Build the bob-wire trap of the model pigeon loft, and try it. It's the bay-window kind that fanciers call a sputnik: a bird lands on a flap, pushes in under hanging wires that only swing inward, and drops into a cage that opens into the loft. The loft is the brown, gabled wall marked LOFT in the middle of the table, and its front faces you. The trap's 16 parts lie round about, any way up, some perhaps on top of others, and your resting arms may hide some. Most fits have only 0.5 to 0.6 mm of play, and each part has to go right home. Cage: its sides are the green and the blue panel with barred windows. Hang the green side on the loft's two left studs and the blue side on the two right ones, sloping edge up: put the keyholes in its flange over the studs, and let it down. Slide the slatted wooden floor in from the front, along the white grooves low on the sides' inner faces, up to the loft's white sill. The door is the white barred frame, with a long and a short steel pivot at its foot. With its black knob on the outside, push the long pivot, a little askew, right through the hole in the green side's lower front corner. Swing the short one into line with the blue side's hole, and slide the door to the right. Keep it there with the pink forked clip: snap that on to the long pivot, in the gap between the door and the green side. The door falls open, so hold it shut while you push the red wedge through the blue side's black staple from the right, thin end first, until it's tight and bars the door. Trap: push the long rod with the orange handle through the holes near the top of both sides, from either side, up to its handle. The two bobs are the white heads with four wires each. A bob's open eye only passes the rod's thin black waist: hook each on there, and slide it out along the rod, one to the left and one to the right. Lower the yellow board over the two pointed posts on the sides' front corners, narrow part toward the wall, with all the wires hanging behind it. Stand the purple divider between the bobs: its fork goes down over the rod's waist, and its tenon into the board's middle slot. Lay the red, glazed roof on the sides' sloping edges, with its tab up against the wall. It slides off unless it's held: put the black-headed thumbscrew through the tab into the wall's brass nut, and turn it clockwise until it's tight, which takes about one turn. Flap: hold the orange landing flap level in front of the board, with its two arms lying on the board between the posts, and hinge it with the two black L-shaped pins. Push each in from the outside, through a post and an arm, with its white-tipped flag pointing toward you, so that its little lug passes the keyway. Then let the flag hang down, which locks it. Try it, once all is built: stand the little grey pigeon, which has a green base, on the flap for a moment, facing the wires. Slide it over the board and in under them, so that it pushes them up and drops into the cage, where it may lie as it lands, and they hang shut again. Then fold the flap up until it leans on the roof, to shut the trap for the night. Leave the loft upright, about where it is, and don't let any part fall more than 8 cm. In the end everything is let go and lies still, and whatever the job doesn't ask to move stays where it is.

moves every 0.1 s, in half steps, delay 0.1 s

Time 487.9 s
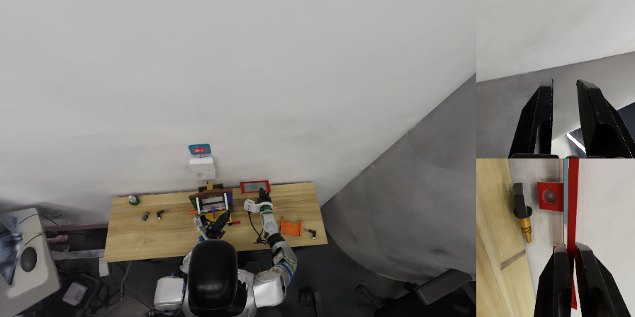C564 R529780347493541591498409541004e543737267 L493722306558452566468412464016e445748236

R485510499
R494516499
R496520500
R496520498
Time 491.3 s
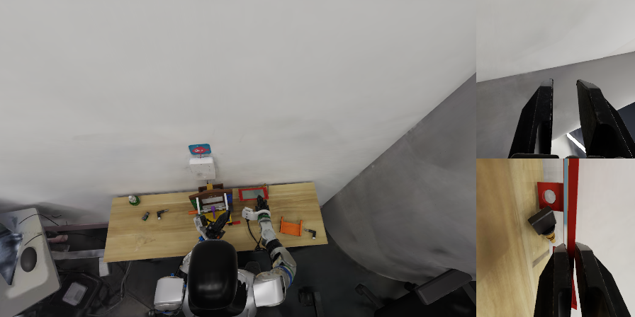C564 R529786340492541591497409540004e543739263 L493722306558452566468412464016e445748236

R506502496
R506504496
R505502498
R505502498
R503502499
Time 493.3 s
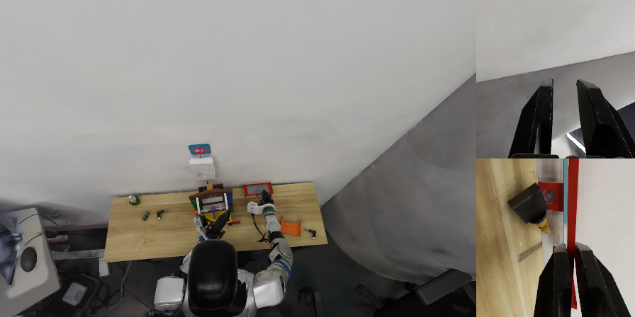C564 R536787347492542590494409542004e540736271 L493722306558452566468412464016e445748236

R517496506
R515494505
R511492505
R506494505
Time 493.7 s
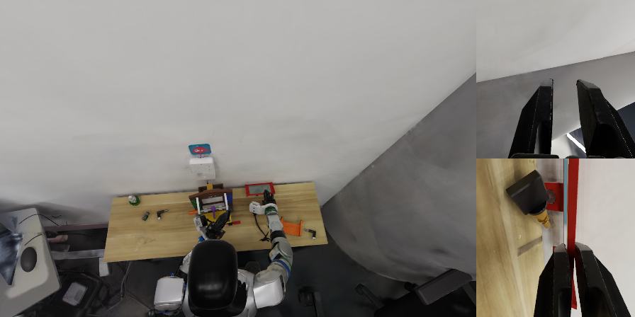C564 R538787347492542590494409542004e540736272 L493722306558452566468412464016e445748236

R502494505
R500494504
R497494505
R500494504
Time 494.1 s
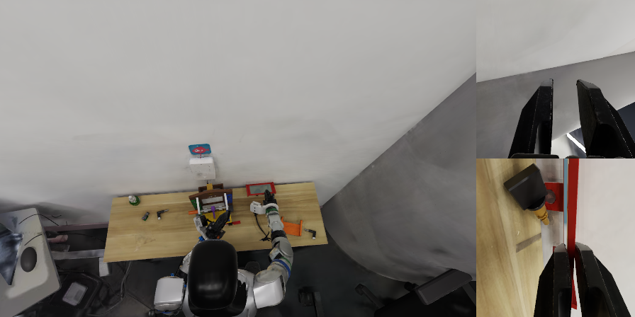C564 R538787347492542591495409541004e540735272 L493722306558452566468412464016e445748236

R503496504
R498496504
R499498502
hold
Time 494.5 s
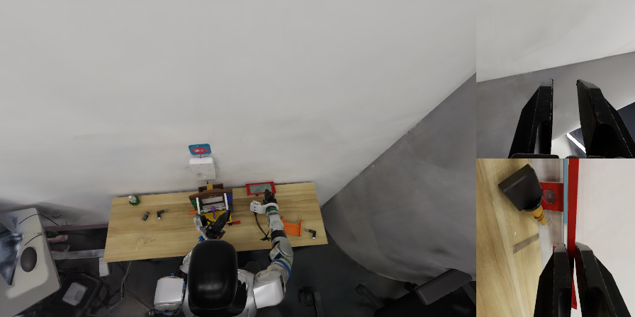C564 R538786348492541591496409541004e541735272 L493722306558452566468412464016e445748236

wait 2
R501500494
R502500487
R501502480
R503504477
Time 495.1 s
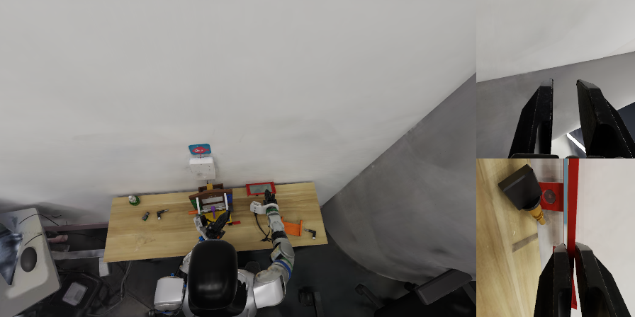C564 R539786346492541591496409541004e542736270 L493722306558452566468412464016e445748236

R504502478
R504500479
R504502478
R504502478
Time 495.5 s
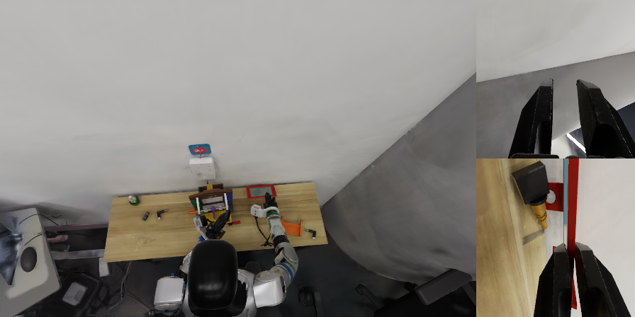C564 R539786343492541591495409541004e546736266 L493722306558452566468412464016e445748236

R506502474500496500497
R507502472500492500497
R509500473500492500497
R502500474500492500497
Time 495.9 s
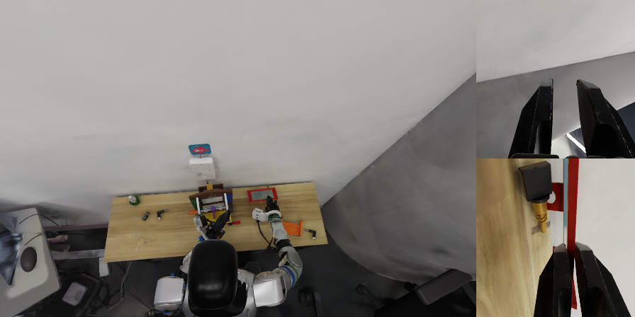C564 R541786338489541591494409540004e549736262 L493722306558452566468412464016e445748236

R501502476500492500497
R499502484500494500497
R504502484500494500497
R504504482
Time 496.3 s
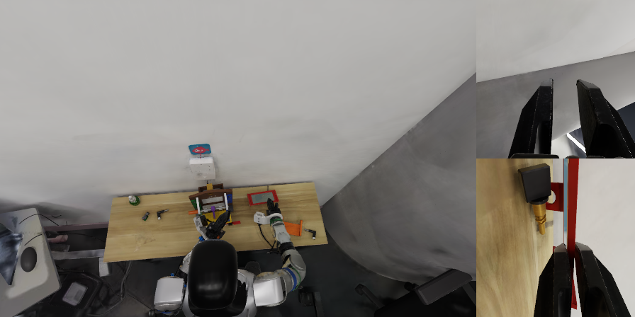C564 R541786336485540590493408540004e551735260 L493722306558452566468412464016e445748236

R506504479498494499497
R504504482
R504502487
R502504492
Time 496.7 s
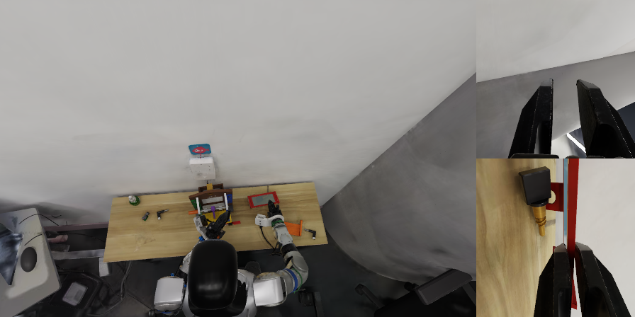C564 R541786334483540590492409540004e552735259 L493722306558452566468412464016e445748236

R504504493
R505504494
R505504494
R504504496
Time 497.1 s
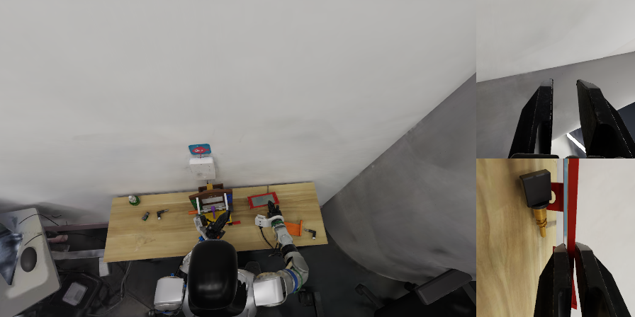C564 R541786333483541590492409540004e552735259 L493722306558452566468412464016e445748236

hold
hold
hold
R507500490500496500497
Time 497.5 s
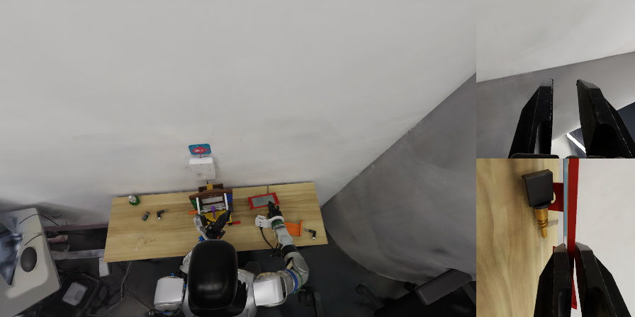C564 R541786333483541590492409540004e553734258 L493722306558452566468412464016e445748236

R513500482500492500497
R515500474500490500497
R516500472500490500497
R512502466500490500497
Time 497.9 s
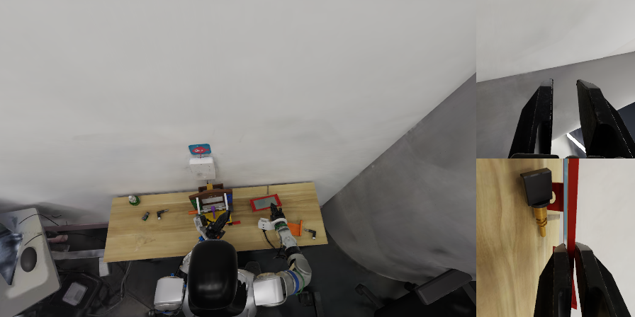C564 R545786329479541589490409539004e555733256 L493722306558452566468412464016e445748236

R507502463499490502497
R505504458497490501497
R505502458499490502497
R507500459500490500497
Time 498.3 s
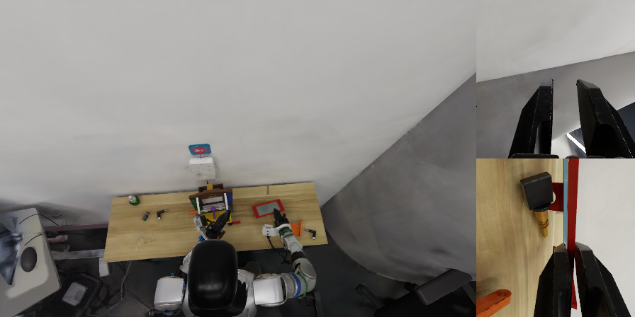C564 R547786323475541588488409539004e558731253 L493722306558452566468412464016e445748236

R507502459500490500497
R504502464500490500497
R504502470499492502497
R502500479
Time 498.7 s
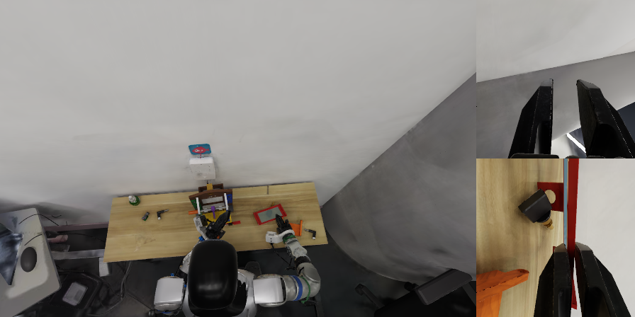C564 R548785317470540587486408537004e560729250 L493722306558452566468412464016e445748236

R503500481
R500486491
R498474499
R499460506
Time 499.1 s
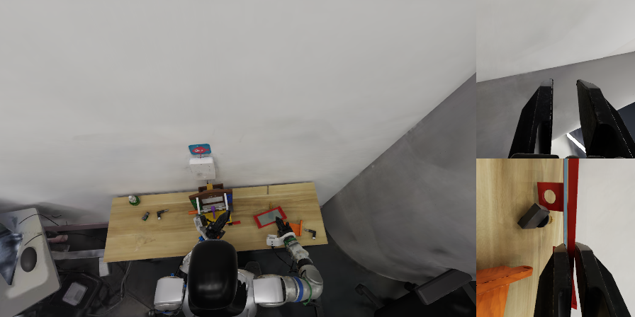C564 R548783315468541586485409538004e562726248 L493722306558452566468412464016e445748236

R496454507
R500466504
R500482504
R503496504
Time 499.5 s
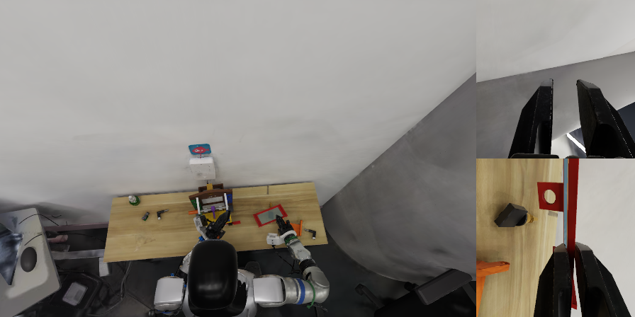C564 R547778316468540586485408537004e564723247 L493722306558452566468412464016e445748236

R506500501
R506500501
R506500501
R504502500
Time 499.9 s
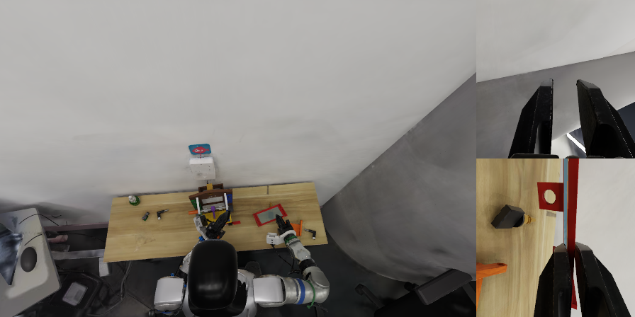C564 R547778316469540586486409538004e564723247 L493722306558452566468412464016e445748236

R504502500
hold
hold
hold
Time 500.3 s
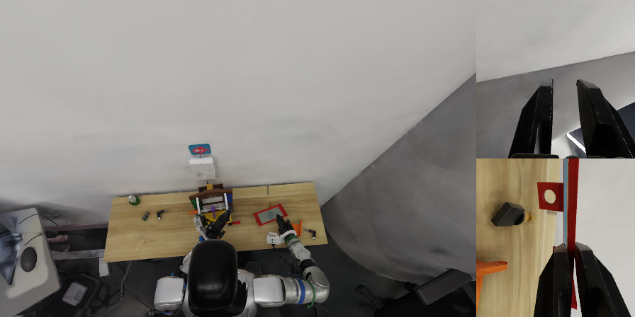C564 R548778316469541586486409538004e564723247 L493722306558452566468412464016e445748236

hold
hold
R489490495501502512497 L500500500511496510528
R478478491501504525497 L498500499521492521528
R458454486505510549497 L496502500540486540517
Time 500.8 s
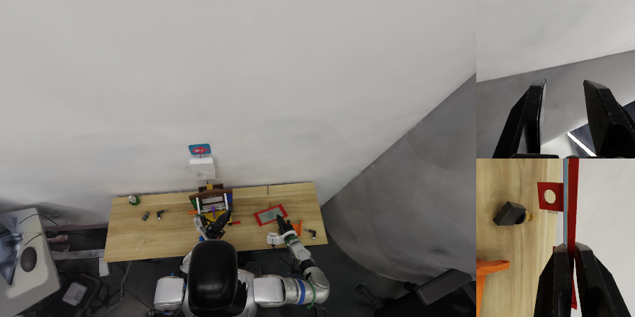C564 R547777315469540586491408539004e565723245 L493722305559451564472413459041e444748237

R445436484506514568497 L490504502554482554500
R436420481505516580497 L490504502564480561500
R433410482504514587497 L488504501567478562500
R428406480502508590497 L488506501572480562500
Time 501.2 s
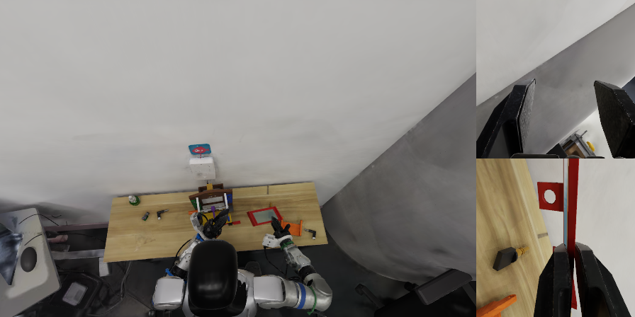C564 R537765310464523590539416537004e565721239 L492721305571452551508433426043e438747241

R424406478500506589497 L488506501573482563500
R421404474499500591497 L486506502574484562500
R418402472498496593497 L486506502575484560500
R416402472498490593497 L486504502578486559500
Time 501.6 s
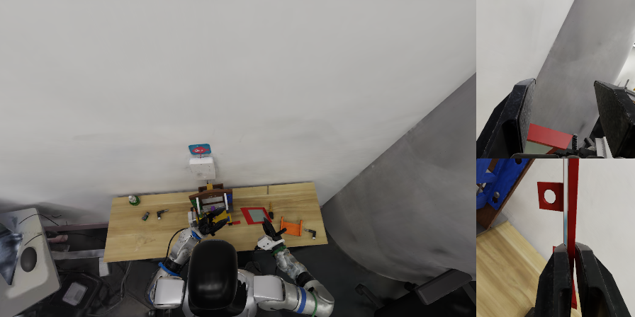C564 R526752307459506591573442536004e565721235 L491722305583460539529472409043e434745246

R415400469497486592497 L486504502579488557500
R415400464497480592497 L483504503582490556500
R415398464498476590497 L482502505582492554500
R425406467500474580497e483530507 L483500503583496553500
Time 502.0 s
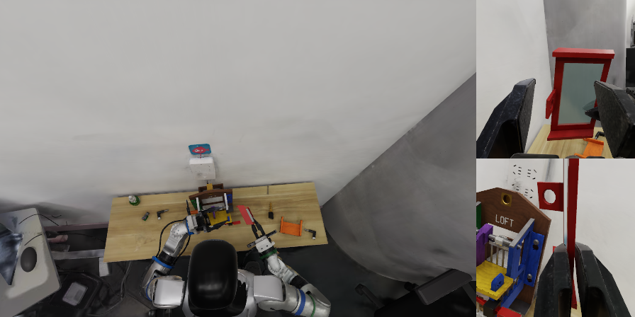C564 R513737303455484588589486543004e562724234 L489722303593474525532527409043e429742252

R436410468502474572497e483530512 L483500503584498551500
R452430471501478556497 L480500504585500549500
R463444475500482545497 L480498504585502549500
R475466483501488525497 L479496503586504547500
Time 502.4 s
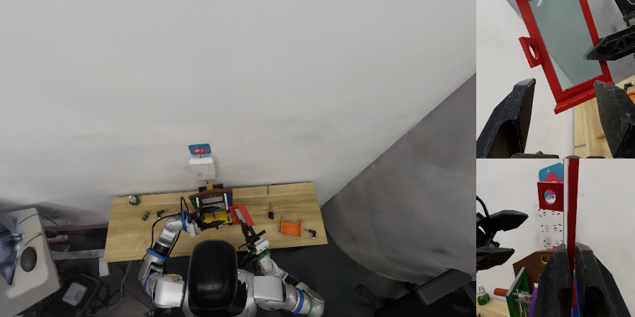C564 R504725300454468583584515552004e560728235 L488722302599494514514574435043e427739258

R484480488502492514497 L479496503584506546500e494478539
R489488490502496510497 L477498506585510545500
R492490489501496507497 L473496509585512545500
R492490489501496507497 L472498511577512543500
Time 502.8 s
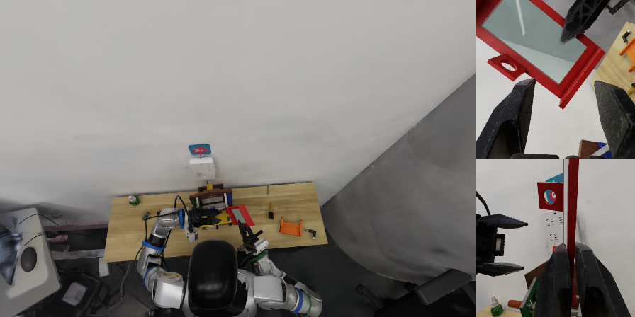C564 R503723299454465582582519554004e559730235 L486721301598516507486597480043e425734265

R492490489502496505497 L472498511570512539500
R495492493 L477498511552508530500
R496494496 L478496513540506522500
R497496496 L483494512521500511500
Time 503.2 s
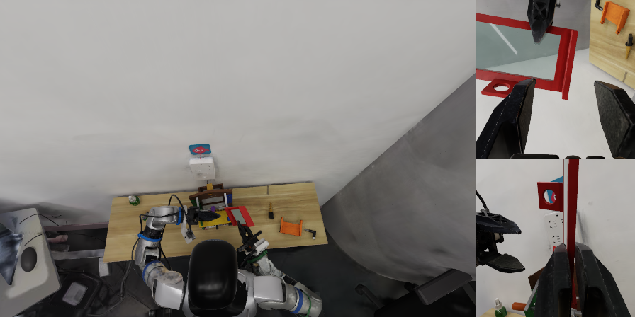C564 R503723298454464581581521555004e559730235 L484723300594534506465593515043e424730270

L488490512512498504500
L490490511504496500500
L490490511
L492488512
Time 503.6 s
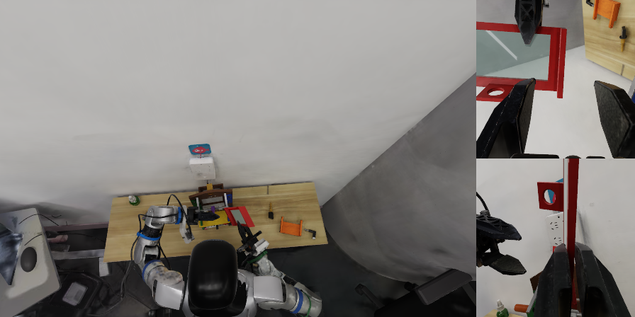C564 R502722298454464581581521555004e559730235 L483723300593536507463591519043e424729271

L492488512504496497500
L494490508
L496492504
L499494502
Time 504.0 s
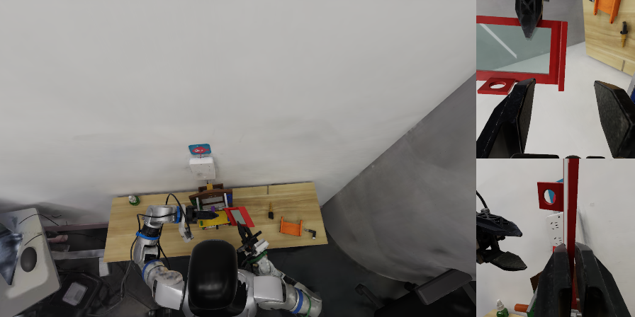C564 R502722298454464581581521555004e559730235 L482722302593536509463591520043e424728271

L499496502
hold
hold
hold
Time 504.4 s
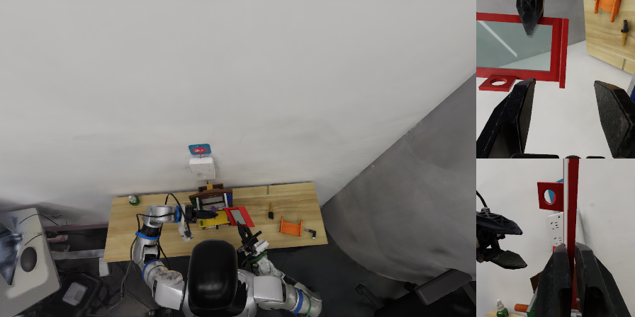C564 R502722298454464581581521555004e559730235 L482722302593535509464591519043e424728271

hold
L513506500500500500473
L529512501500500500473
L537518503501498503483
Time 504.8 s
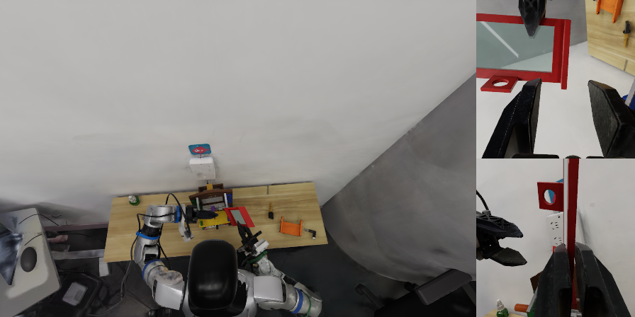C564 R502722298454464581581521555004e559730235 L484722302594534508465592520020e425729272

L534520504
L523516503
L521514502
L520512501
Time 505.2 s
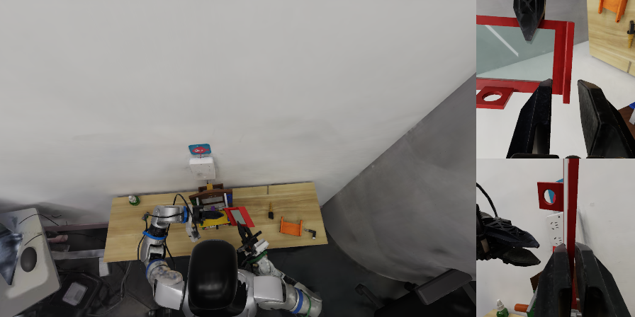C564 R502722298454464581581521555004e559730235 L488724302593535510464591519017e429732273

L521512502
L515512501
L515512501
L515512501
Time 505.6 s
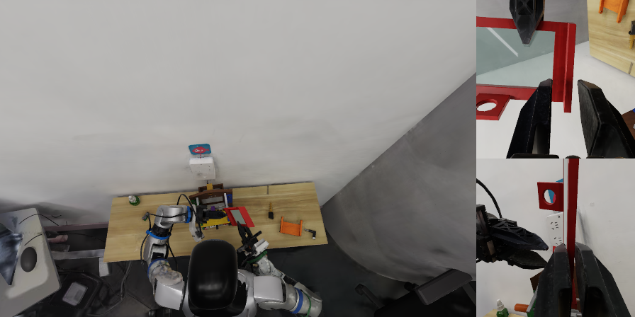C564 R502722298454464581581521555004e559730235 L491725303593535510464591520017e431733273

L520512501
L515510501
L511508501
L507508499
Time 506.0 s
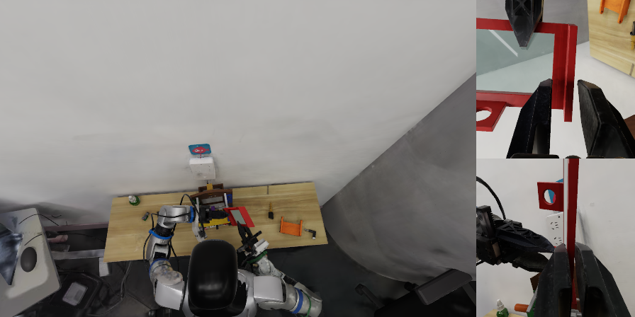C564 R502722298454464581581521555004e559730235 L493725303593535510464591520017e432733274

L505506498501502503483
L505506498499502502483
L504506497499502502494
L504504497499500502495
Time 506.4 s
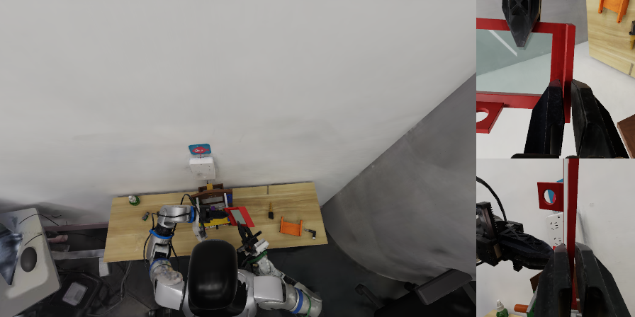C564 R503722298454464581581521555004e559730235 L493726303593535510464591519006e432733274

L504504497499500502495
L504504497500500500495
L503504499
L501502498
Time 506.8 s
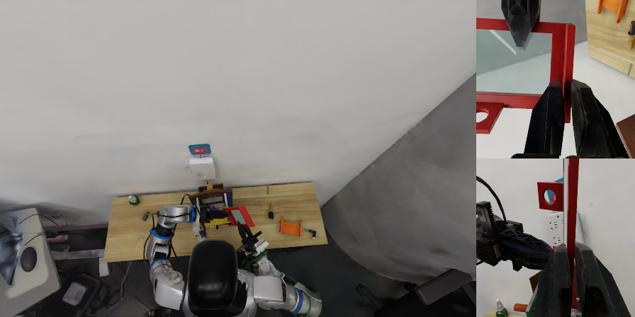C564 R503723298455465582581521554004e559730235 L493726303593536510463591519006e432733274

hold
hold
R498498499502498501514
R498498499500498500512
R500500500500500500508
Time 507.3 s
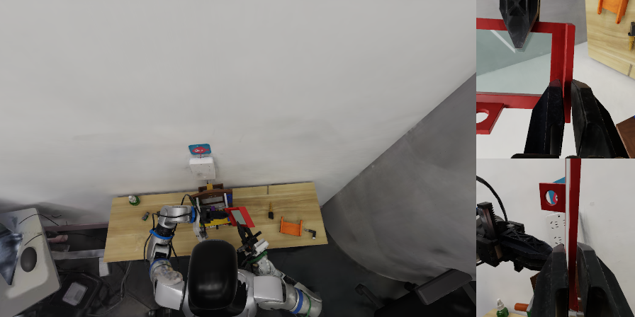C564 R502722298453463580580520556015e559730235 L494727302593536509463591519006e433734273

R504504504 L498496504
R504506504 L498496504
R503506504 L498496504
R508510493 L498496504
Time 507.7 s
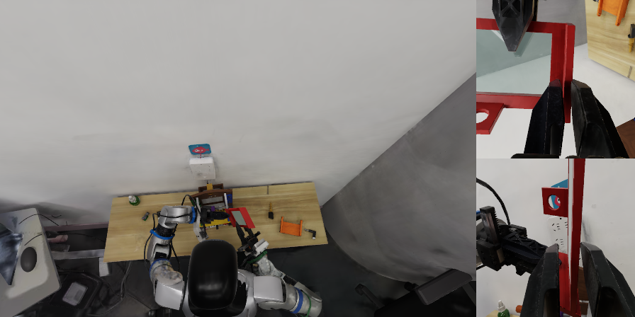C564 R502722298454463581581520556015e559730235 L494727302593536509463591519006e433734273

R511512483
R512510479
R507504481
R506504483
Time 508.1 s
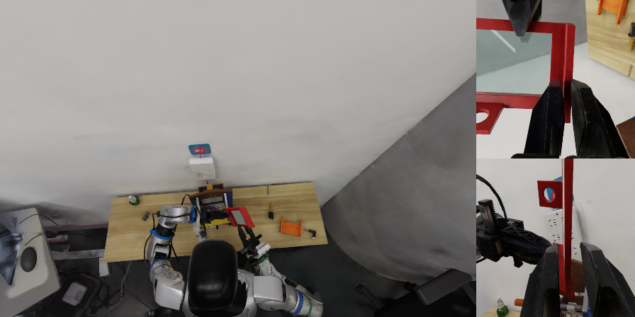C564 R504724296455464582581521554015e559728232 L493726303593535509463591519006e433734273

R506504483
R506504483
R504504482
R504504484
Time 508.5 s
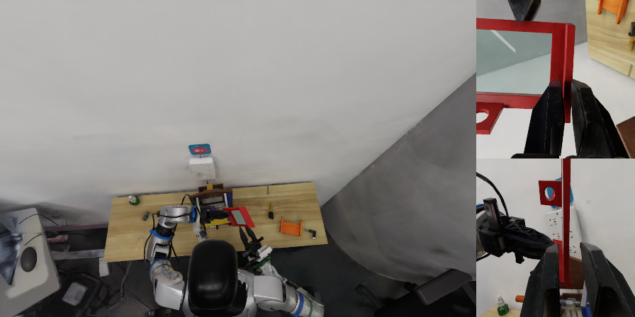C564 R506725294455464582581521554015e559728231 L493726303593535510463591519006e433734273

R501502489
R499502493
R498502495
R498500495
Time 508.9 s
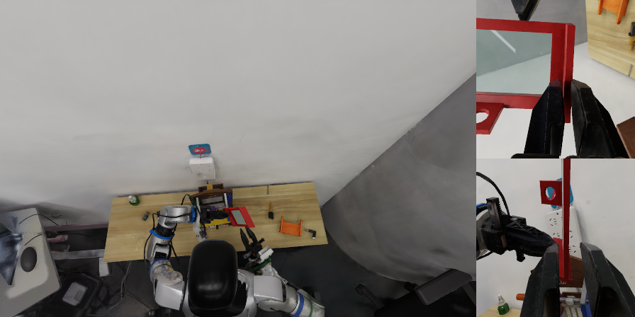C564 R506725293455464581581521554015e559727230 L493726303593535509463591519006e433734273

R497500496
R497500496
hold
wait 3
R500524496490500502540 L490502506493502514495
